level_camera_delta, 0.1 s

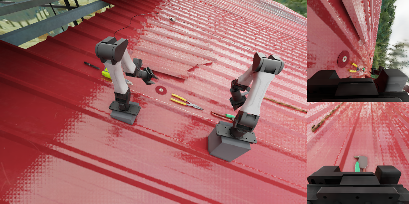R 645 767 607, 58 80 -12, -11 -7 -99, 38. L 19 597 731, 69 55 46, 56 -82 14, 46. Camera 717, 0 75 66, 100 0 0

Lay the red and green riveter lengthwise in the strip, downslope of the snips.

done
